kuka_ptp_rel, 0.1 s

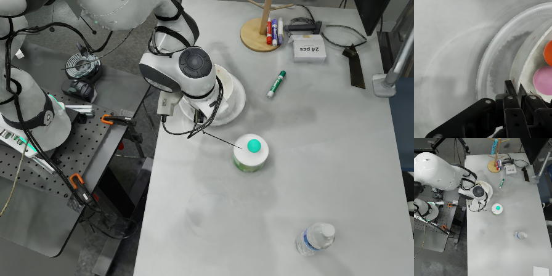R joints 2 24 24 -144 28 167 -15, 400 232 82, -7 26 -96, -21 94 27, 6. Camera 604 -292 985, -15 43 -89, 94 34 0

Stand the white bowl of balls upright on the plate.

PTP_REL {A1 0.03, A2 0.01, A3 -0.03, A4 0.05, A5 -0.05, A6 -0.04, A7 0.04}
GRIP(0.0)
